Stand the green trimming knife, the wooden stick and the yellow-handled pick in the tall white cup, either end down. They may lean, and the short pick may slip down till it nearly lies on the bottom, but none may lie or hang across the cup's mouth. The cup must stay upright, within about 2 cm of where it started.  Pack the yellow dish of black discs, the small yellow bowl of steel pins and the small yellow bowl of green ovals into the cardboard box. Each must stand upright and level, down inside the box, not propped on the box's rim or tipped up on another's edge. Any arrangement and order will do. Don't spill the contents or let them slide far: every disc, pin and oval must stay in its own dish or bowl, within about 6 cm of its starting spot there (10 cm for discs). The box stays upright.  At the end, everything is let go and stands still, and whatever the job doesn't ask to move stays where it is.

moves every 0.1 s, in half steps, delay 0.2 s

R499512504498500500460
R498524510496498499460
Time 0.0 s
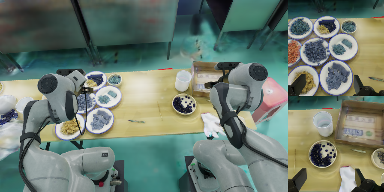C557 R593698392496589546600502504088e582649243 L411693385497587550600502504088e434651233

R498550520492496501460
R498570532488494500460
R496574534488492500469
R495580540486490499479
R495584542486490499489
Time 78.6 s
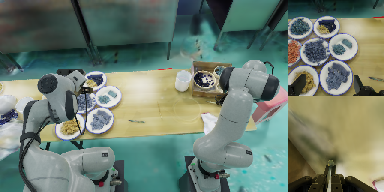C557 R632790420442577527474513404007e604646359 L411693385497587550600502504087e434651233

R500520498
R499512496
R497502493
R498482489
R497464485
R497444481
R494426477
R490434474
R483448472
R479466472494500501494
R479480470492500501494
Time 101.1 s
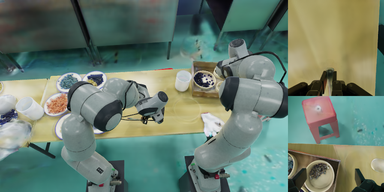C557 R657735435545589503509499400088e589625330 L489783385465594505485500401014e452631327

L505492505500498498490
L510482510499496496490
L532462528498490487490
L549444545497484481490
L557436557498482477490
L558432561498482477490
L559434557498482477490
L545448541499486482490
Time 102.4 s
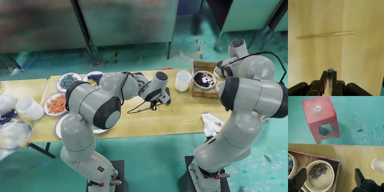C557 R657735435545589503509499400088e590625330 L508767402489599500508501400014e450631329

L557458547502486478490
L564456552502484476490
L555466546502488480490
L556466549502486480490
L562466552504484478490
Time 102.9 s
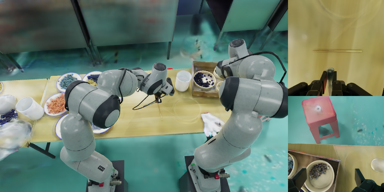C557 R657735435545589503509499400088e590625330 L518759411502600501519501402014e450632330

L569460559505482474490
L558466549504484478490
L558464551506482479490
L561462554506480479490
L569458557506478477490
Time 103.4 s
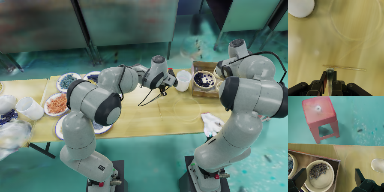C557 R657735435545589503509499400088e590625330 L527752419514599504527500404014e450633332

L561464548506482481490
L562464550506480479490
L563462554508478479490
L569456559509476475490
L560462549508480479490
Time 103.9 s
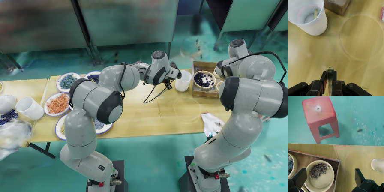C557 R657735435545589503509499400088e590625330 L538745429526596512538501407014e452635335

L562460550508480479490
L566458553508480479490
L573454558510478477490
L564462548507480481490
L568462549510480479490
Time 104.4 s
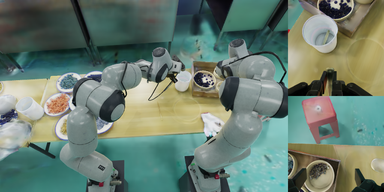C557 R657735435545589503509499400088e589625330 L547737439536591521549501413014e454637338

L570460553510480479490
L573454560512478478490
L562460552511480482490
L563462556513480482490
L566464561515478482490
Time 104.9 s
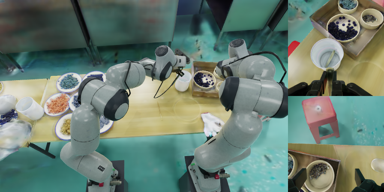C557 R657735435545589503509499400088e589625330 L558730448544584531558500419014e458641341

L573462568518476481490
L561470556515482484490
L565484558517482485490
L568494565519480483490
L567500567519478483490
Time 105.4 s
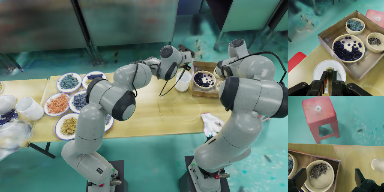C557 R657735435545589503509499400088e589625330 L568724457548576543568499426014e464647343

L563528556519482485490
L555552546516484489490
L540552536514488490490
L524562523511492494490
L512564512509496496490
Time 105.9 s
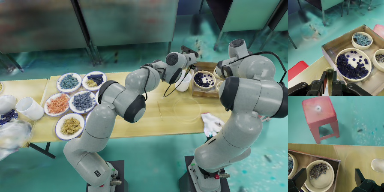C557 R657735435545589503509499400088e589625330 L577732466548568555575499434014e473656346

L503568505507498497490
L500570500
L498568498
L497560495
L497546495
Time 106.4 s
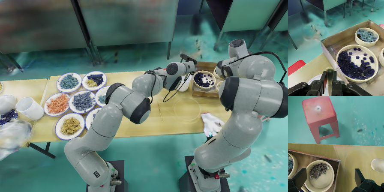C557 R657735435545589503509499400088e589625330 L577747466549567557576500435014e478665349

L499534496
L499524496
L500518498
L500514498
L502510498
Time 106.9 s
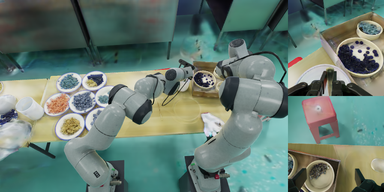C557 R657735435545589503509499400088e589625330 L577756466548567557576500435014e479670351

L502510498
L502510500
L504510501
L504504501
L506498501
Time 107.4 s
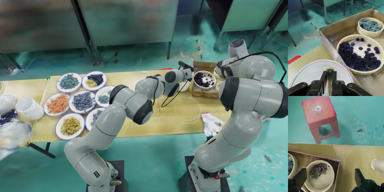C557 R657735435545589503509499400088e589625330 L576760465548567557576500435014e480671351

L506492503
L506490503
L506488503
L506488503
L504492503
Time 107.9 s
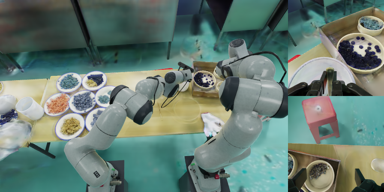C557 R657735435545589503509499400088e589625330 L576761465548567557576500435014e480672352

L504494501
L502496500
hold
hold
hold
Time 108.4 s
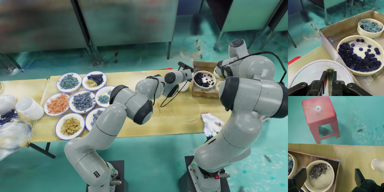C557 R657735435545589503509499400088e589625330 L576760466549565558576500436014e480672352

hold
L500500500500500500514
L500500500500500500513
L500502500500500500513
L500502500500500500507
hold
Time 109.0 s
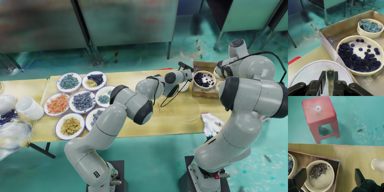C557 R657735435545589503509499400088e589625330 L577760465549565558576500435027e480672352

hold
hold
hold
hold
hold
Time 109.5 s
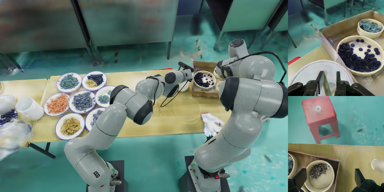C557 R657735435545589503509499400088e589625330 L577760465549565558576500435027e480672352

hold
L498492498
L497484495
L488472488498498502500
L480460478495496503500
L462452465490492508500
L446452448483486513500
L425468432474478518500
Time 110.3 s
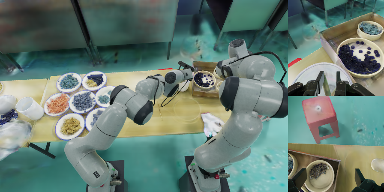C557 R657735435545589503509499400088e589625330 L577757466549564559577500436027e480670350

L413482421466472520500
L402506415459468523500
L396524412457464523500
L396538412456464520505
L400546413454464518505
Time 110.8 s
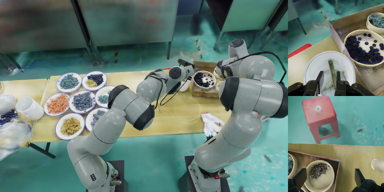C557 R657735435545589503509499400088e589625330 L566753458530578554586502449027e482659340

L423536429465474512505
L427536432464474510500
L426540428462472509500
L437534434466478508500
L435534431464476506500
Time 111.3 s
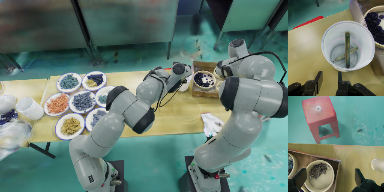C557 R657735435545589503509499400088e589625330 L554760450514589542594502465031e481654336

L432538427460472505500
L441530432465478504500
L439532432463476501500
L436534427459474501500
L447528434464478500500
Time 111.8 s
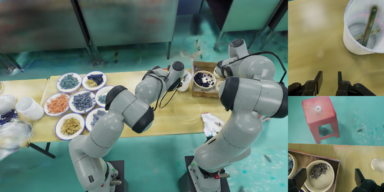C557 R657735435545589503509499400088e589625330 L544767442503596527598502481031e480654336

L445530431462476497500
L446534425458474495500
L458528431465478494500
L454534429463476493500
L454538427461476493500
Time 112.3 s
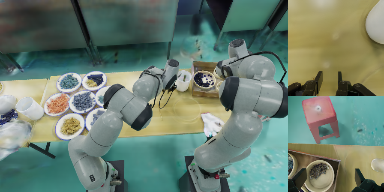C557 R657735435545589503509499400088e589625330 L533774435497600509600503497031e479654338

L462534430465480492500
L467536437469482492500
L474536442471484491500
L482534444473486491500
L489528449477490492500
